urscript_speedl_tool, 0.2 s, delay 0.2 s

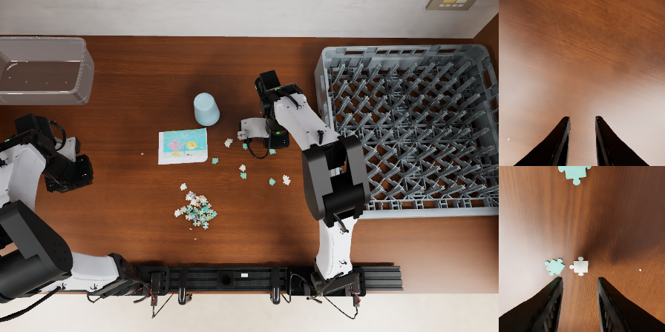R 80 853 352, 1 100 3, -4 -3 100, 31. L -423 814 214, -1 100 0, 94 1 34, 23. Camera 885, 1 95 30, 100 -1 0

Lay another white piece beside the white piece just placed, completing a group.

speedl(in_tool([-0.030, -0.056, -0.005, 0.05, -0.04, 0.68]), a=5) # right
rq_move(170) # right
speedl(in_tool([0.000, 0.000, 0.000, 0.00, 0.00, 0.00]), a=5) # left
rq_move(191) # left
